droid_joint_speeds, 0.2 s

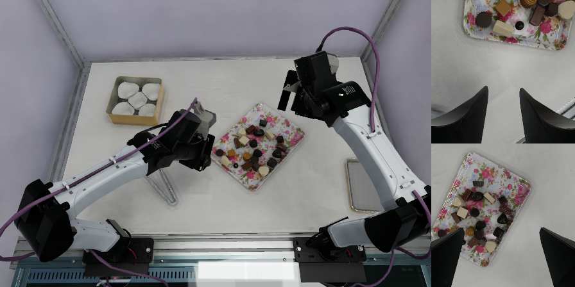R joints 22 79 86 -57 20 32, 327 -216 258, 68 -9 -72, -25 -96 -11, 87. L joints -45 76 57 -30 3 -16, 231 53 140, 43 -48 -76, -55 -81 20, 35. Camera -171 0 948, 49 2 -87, 0 -100 -2

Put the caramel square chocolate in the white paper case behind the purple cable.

[0.00, 0.00, 0.00, 0.00, 0.00, 0.00, 0.00, 0.07, 0.62, 0.38, -0.06, 0.37, 1.01, 0.60]
